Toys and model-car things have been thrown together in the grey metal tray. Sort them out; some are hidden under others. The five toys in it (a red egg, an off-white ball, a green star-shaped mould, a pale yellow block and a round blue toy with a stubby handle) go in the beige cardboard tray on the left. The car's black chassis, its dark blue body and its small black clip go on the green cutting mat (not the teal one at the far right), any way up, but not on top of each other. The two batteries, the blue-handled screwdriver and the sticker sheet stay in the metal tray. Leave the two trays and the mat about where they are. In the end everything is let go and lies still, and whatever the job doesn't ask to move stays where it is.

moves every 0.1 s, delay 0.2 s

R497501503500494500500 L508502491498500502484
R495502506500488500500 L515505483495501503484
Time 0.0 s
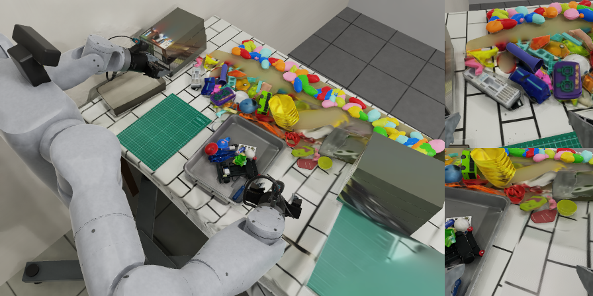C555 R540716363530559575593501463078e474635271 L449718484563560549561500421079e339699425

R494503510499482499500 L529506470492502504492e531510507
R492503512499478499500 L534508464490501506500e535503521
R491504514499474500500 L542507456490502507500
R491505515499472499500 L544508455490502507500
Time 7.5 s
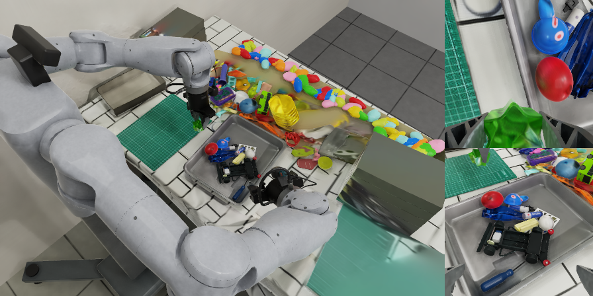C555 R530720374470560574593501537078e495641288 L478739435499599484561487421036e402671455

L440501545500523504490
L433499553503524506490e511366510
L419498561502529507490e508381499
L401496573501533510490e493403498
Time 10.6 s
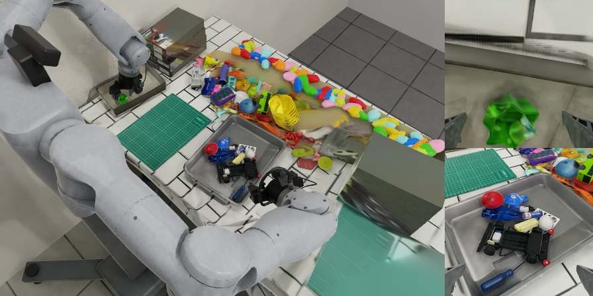C555 R530720374470560574593501537078e495641288 L403758485466594502441480422069e391629468

L529463485501497496500
L542477474501497496500
L551490464501499495500e514501496
L552496464501499496500e518508496
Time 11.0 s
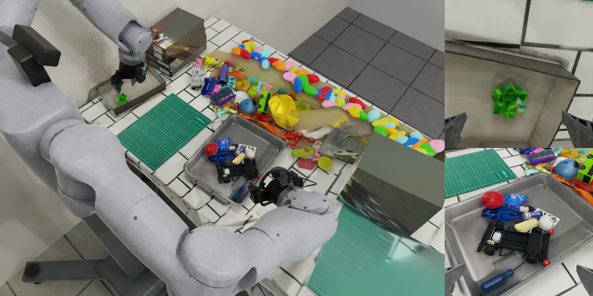C555 R530720374470560574593501537078e495641288 L411743481469595502444484419069e389618466

L552500460500498496500
L553501463501498496500
L551500462501499496500
L552500462501499496500
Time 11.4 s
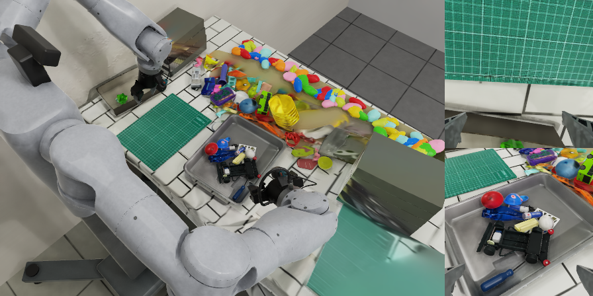C555 R530720374470560574593501537078e495641288 L432741466475597503446489417069e397621464

L552500462500499497500e538507478
L552501463500499497500e540506473
L552500465502499496500
L551500464502498496500
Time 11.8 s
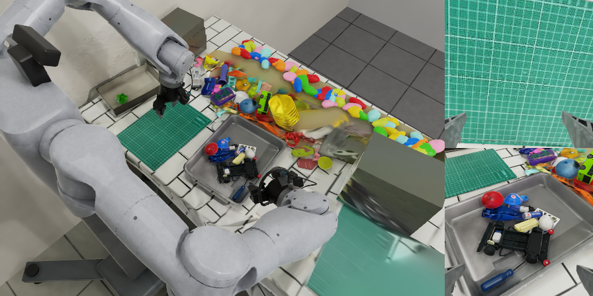C555 R530720374470560574593501537078e495641288 L453741451480598503448492415069e410625457

L552501461501498496500
L552502462501498496500e534513461
L547505465500499497500e532513459
L542507472502500497500
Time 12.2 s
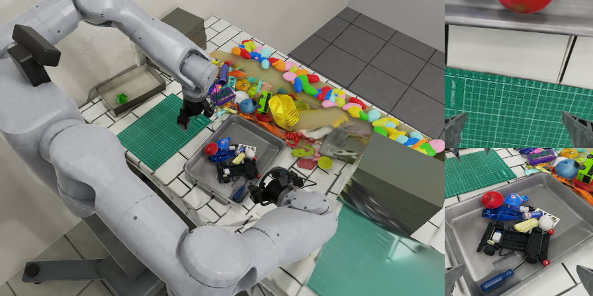C555 R530720374470560574593501537078e495641288 L475741436485599505450497413069e423631446

L531508479
L522507483500499499500
L511504494
L503502498
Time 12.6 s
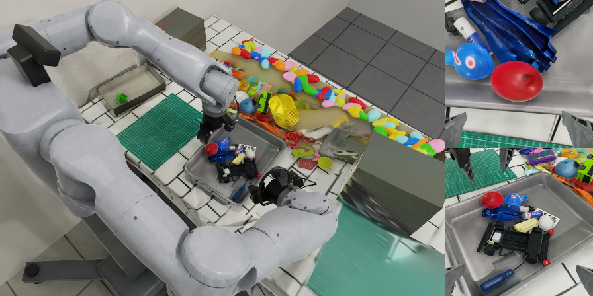C555 R530720374470560574593501537078e495641288 L490743425489599505451499413069e433637433

hold
hold
hold
hold
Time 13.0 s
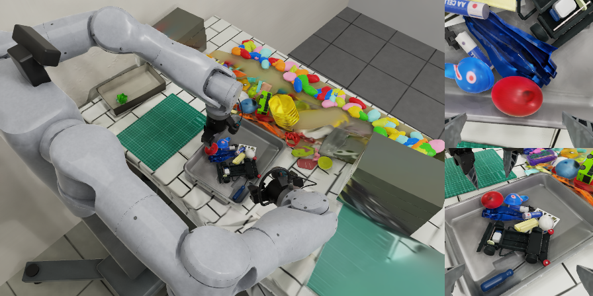C555 R530720374470560574593501537078e495641288 L492744424489599505451500413069e435640430

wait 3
L500510500496496502500
L500521500492492504500
L499526502494494503500
L499526501497498501500
L498520498
L498515498
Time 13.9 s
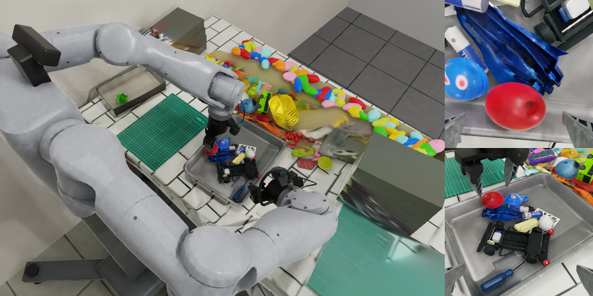C555 R530720374470560574593501537078e495641288 L492751424485599497458491410069e435648427

L499512499
L498512499
L499507499
L500503500
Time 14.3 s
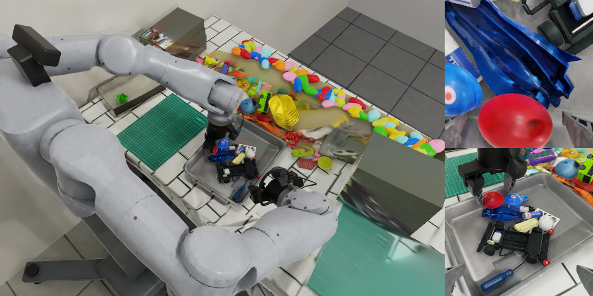C555 R530720374470560574593501537078e495641288 L491757424485599496458490410069e435653425

hold
hold
hold
hold
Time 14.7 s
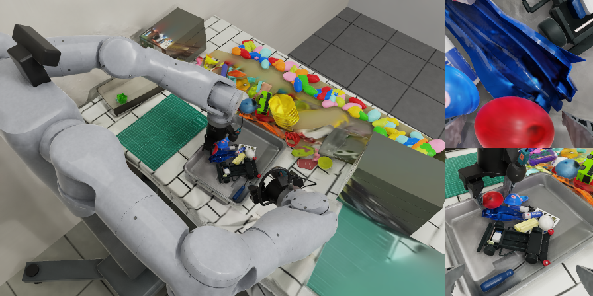C555 R530720374470560574593501537078e495641288 L491759424485599496458490410069e435655424

L500500500500500500460
L500500500500500500460
L500500500500500500460
L500500500500500500460
L500500500500500500460
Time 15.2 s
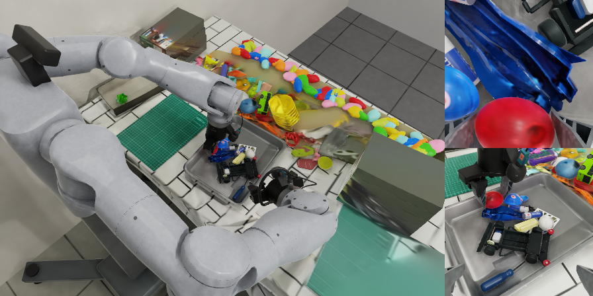C555 R530720374470560574593501537078e495641288 L491759424485599496458490410053e435655424

L500500500500500500460
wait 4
L500488500
L500477500
L497461508502504500490
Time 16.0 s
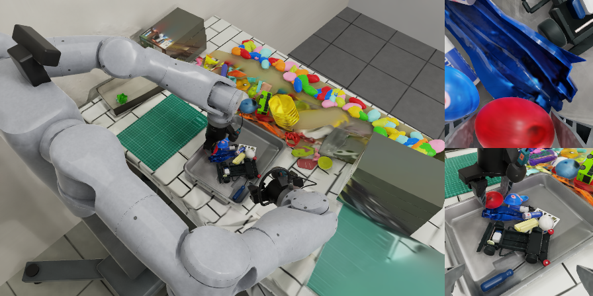C555 R530720374470560574593501537078e495641288 L491758423485599496458490410053e435653425

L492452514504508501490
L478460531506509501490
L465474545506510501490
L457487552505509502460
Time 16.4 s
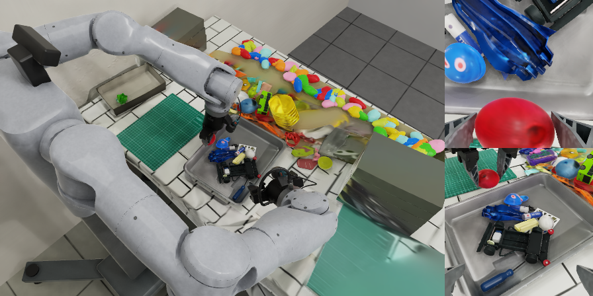C555 R530720374470560574593501537078e495641288 L488744427484599501451492413048e433639431

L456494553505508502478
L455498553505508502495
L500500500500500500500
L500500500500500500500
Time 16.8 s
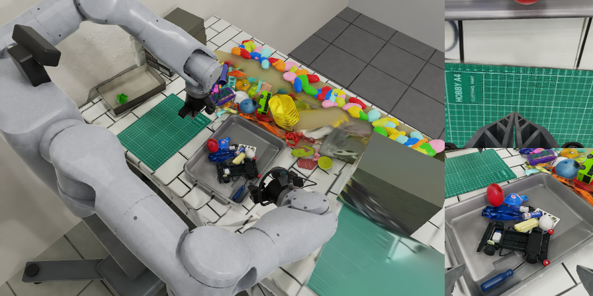C555 R530720374470560574593501537078e495641288 L471739447482598510439498421000e426626442

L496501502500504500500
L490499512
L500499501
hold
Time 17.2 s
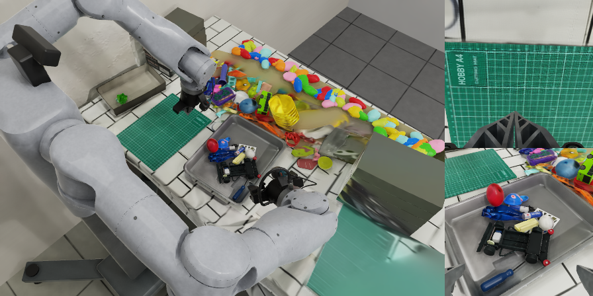C555 R530720374470560574593501537078e495641288 L469740449482598512438498422000e424624444

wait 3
L508498492498503496540
L515496483496506493540
L525494472494510489540
L532494465493512486527
L533498462493513485513
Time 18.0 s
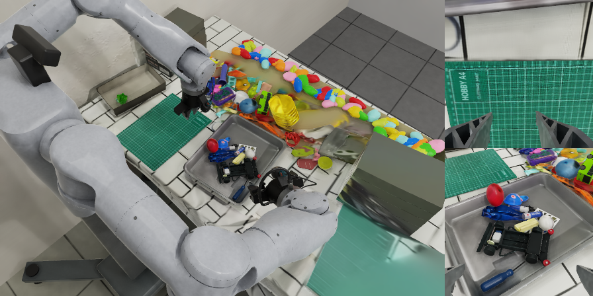C555 R530720374470560574593501537078e495641288 L474739445490599509433500426038e423623445

L532502463493513486500
L523505471494510490500
L517505478496507492500
L508504488498503496500
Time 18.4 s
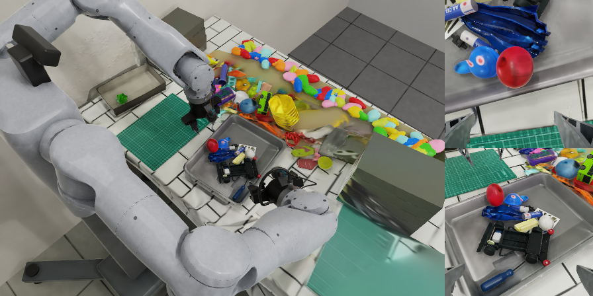C555 R530720374470560574593501537078e495641288 L487738431511599499421508439057e423623445

L501502494
hold
hold
hold
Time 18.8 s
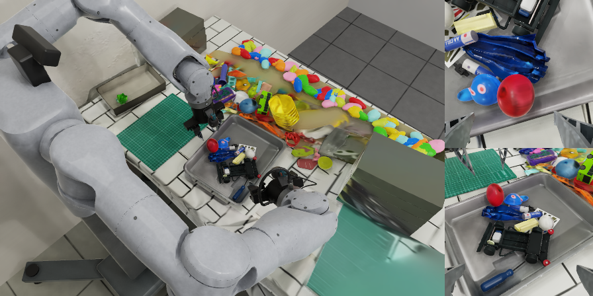C555 R530720374470560574593501537078e495641288 L490739427516599496419511442057e424626445

L502509498504497501500
L503518497509494503500
L503523494508495503500
L503524496506497502500
L502523500503498501500
L502522500
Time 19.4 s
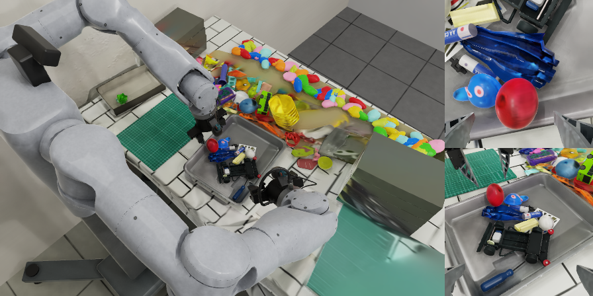C555 R530720374470560574593501537078e495641288 L491746426513599507423515438057e428631441

L501517502
L501513502
L501511502
L501511501
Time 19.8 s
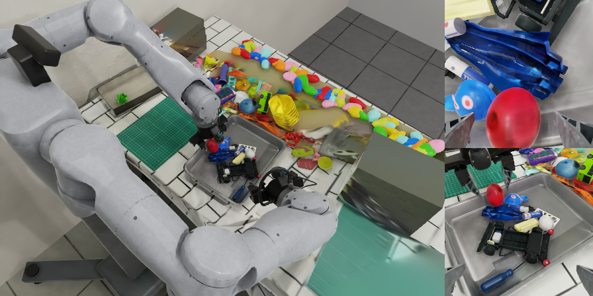C555 R530720374470560574593501537078e495641288 L492754426512599509424515437057e430637438

L500507500e499510502
L500502500e498506503
hold
hold
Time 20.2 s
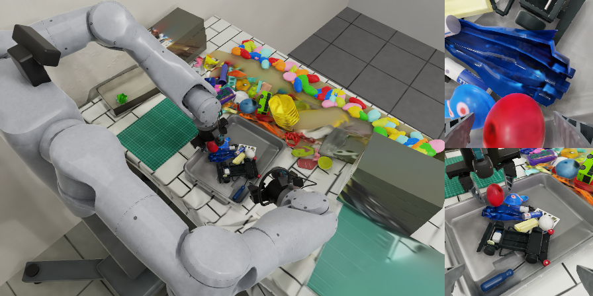C555 R530720374470560574593501537078e495641288 L493757426512599509423516438057e430640438

hold
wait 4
L500500500500500500460
L500500500500500500460
L500500500500500500460
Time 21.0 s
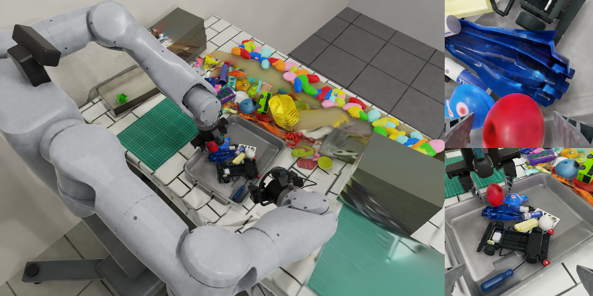C555 R530720374470560574593501537078e495641288 L492757426512599509424515437050e430641438

L500500500500500500460
L500500500500500500460
L500500500500500500460
hold
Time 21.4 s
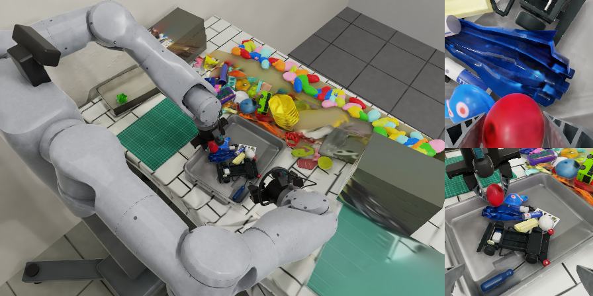C555 R530720374470560574593501537078e495641288 L492757426512599509424515437040e430640438

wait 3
L500489500500501501490
L500478500
L498465506501511504490
L492459509500520508490
L482465527502525509490
L471474539502528511490e487473511
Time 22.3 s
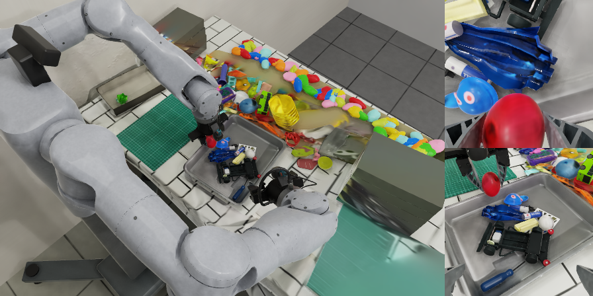C555 R530720374470560574593501537078e495641288 L491747427507600507417510446040e429633439

L461487549502527512490e483484519
L459496550500525511490
L455500551500524511490
L455499552500524511490
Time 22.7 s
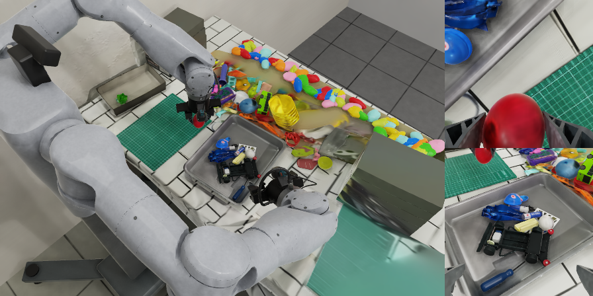C555 R530720374470560574593501537078e495641288 L478739442495600507401496484040e425622442

L455499551501525511490
L455499551501525511490
L455500550500524512490e483498517
L455500551500524512490e481500518
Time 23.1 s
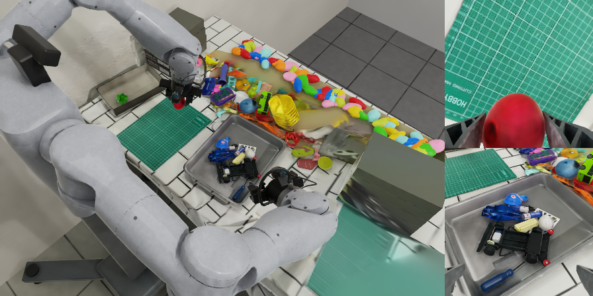C555 R530720374470560574593501537078e495641288 L460739462482598512405480523040e419619448

L455501549500524511490
L454500548500524511490
L454499549500525511490
L454500549500525512490
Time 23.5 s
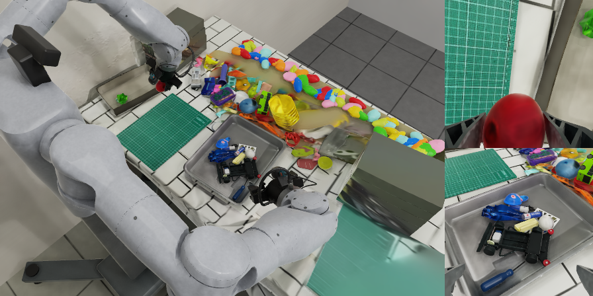C555 R530720374470560574593501537078e495641288 L442739483473594522425465556040e412618454

L457509544499525512490
L460518541499526513490e483516516
L468531529499524512490
L478540518499521510490
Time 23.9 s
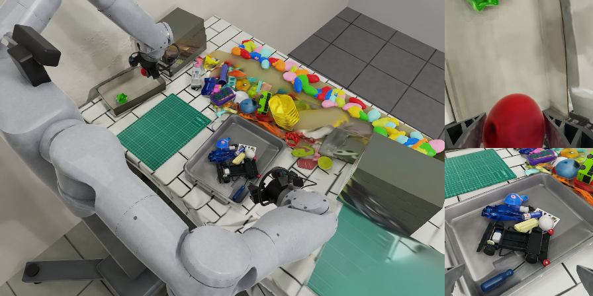C555 R530720374470560574593501537078e495641288 L426740504468588535460455580040e406620459

L487536508499515508490
L492528503500509505490
L498520502500505502490
L497516501
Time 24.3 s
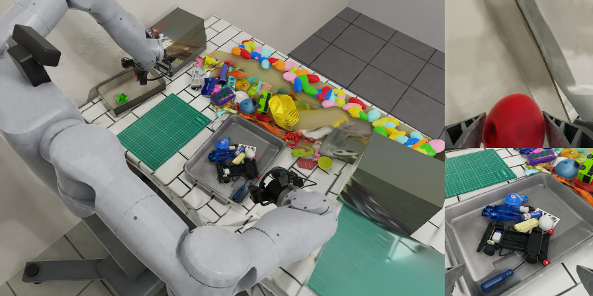C555 R530720374470560574593501537078e495641288 L418754511468584543489452587040e405631462

L499508501
L499503499
hold
hold
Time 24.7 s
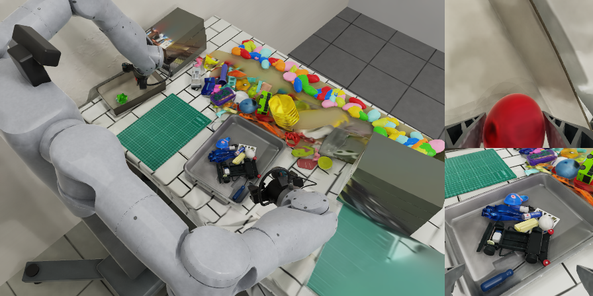C555 R530720374470560574593501537078e495641288 L417759512468584544492452587040e406636462

L500500500500500501516
L500500500500500501516
L500500499500500500513
hold
hold
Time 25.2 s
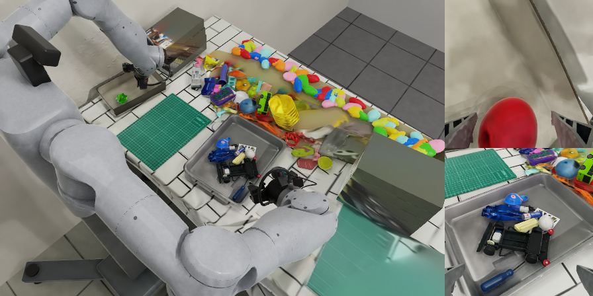C555 R530720374470560574593501537078e495641288 L417759512468584544492452587054e407636461

hold
hold
L502488499500501500500
L503476496
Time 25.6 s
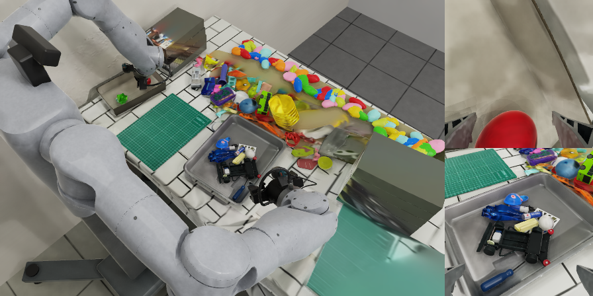C555 R530720374470560574593501537078e495641288 L417759512468584544492452587055e407635461

L510462490497509502500
L515454483494517504500
L531466470493521504500
L542482459493522504500
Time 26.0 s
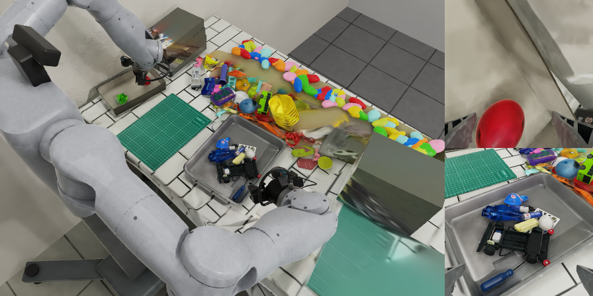C555 R530720374470560574593501537078e495641288 L420748509470585544502455589055e407626460

L549495452493522504500e529487473
L549498452493521504500e532492470
L550500452493522504500
L549500453493522503500
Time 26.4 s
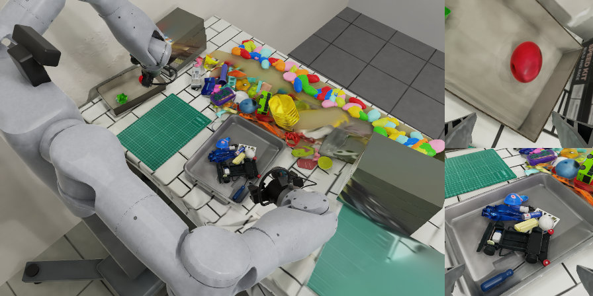C555 R530720374470560574593501537078e495641288 L436741493478588543531465588055e413616452

L549501453493521503500
L550501452493521504500e524503470
L550501451493521504500e523506470
L550501452494521504500
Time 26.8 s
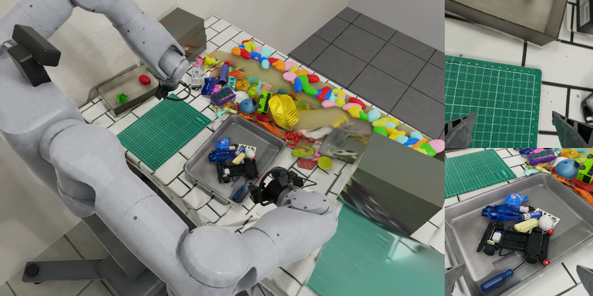C555 R530720374470560574593501537078e495641288 L455741474485591539559476577055e423616441

L549502451494521503500
L549502451493521503500e515516481
L548502451493521504500e513521484
L549504450492520503500
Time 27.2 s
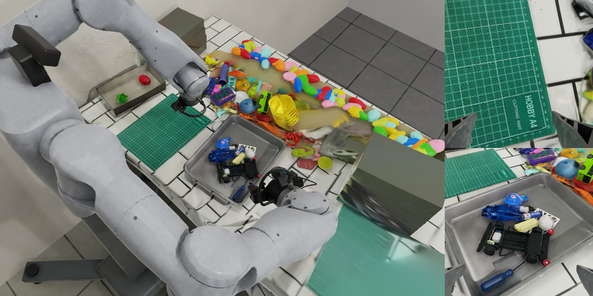C555 R530720374470560574593501537078e495641288 L475741455491594534581487557055e432620430

L545507452493519503500
L540510458494518503500
L530511469496513502500e505539495
L521511474495508502500
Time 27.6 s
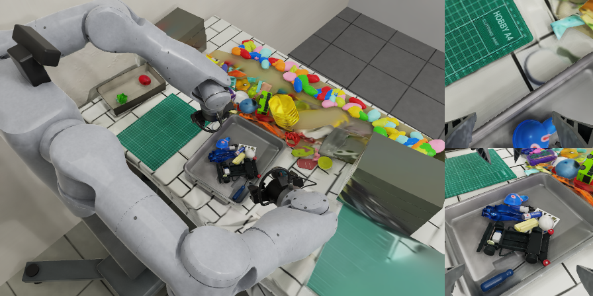C555 R530720374470560574593501537078e495641288 L494743437494596527595496532055e437629422

L510507484496503501500
L503504492
L500501497
L500501497
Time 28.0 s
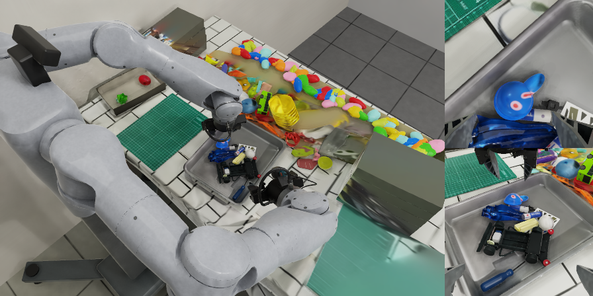C555 R530720374470560574593501537078e495641288 L502746430495597524597499522055e438640420

L500501497
L500501498
hold
hold
L499513502
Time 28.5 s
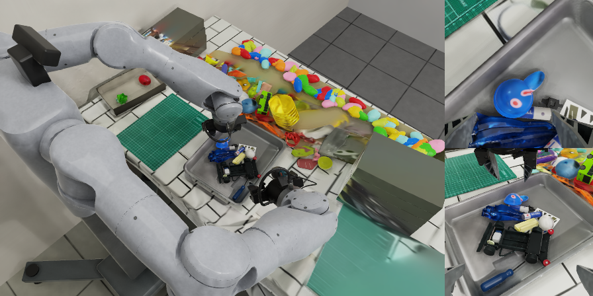C555 R530720374470560574593501537078e495641288 L502746429495597524597499522055e438642420

L499525505
L497531506
L497529505
L497522504
L497517502
